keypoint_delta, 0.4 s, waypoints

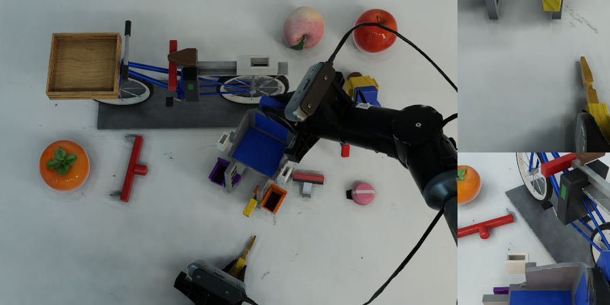R 67 753 345, -74 52 42, 50 1 87, 14. L 13 920 132, 39 56 73, 88 0 -47, 11. Camera 934, 0 94 34, 100 0 0

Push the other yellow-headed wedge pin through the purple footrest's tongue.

R503504505512502519500501494 L467466496488501506508502496
